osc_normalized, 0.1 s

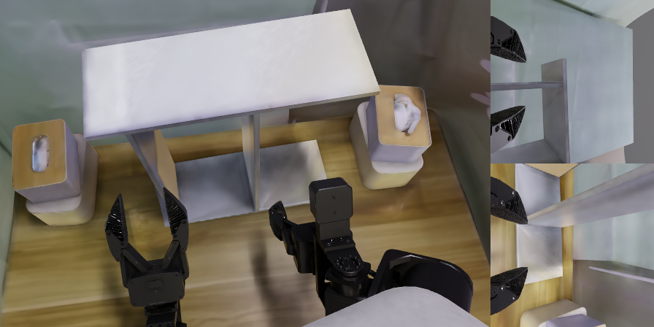R 393 -91 188, 74 2 -67, 3 -100 1, 61. L 391 157 307, 80 2 60, 4 -100 -2, 60. Camera 153 35 886, 42 -5 -91, -13 -99 0

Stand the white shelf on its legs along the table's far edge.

[0.029, 0.087, 0.000, -0.009, 0.001, 0.004, -0.30, 0.017, -0.011, 0.018, -0.005, -0.016, 0.005, -0.29]
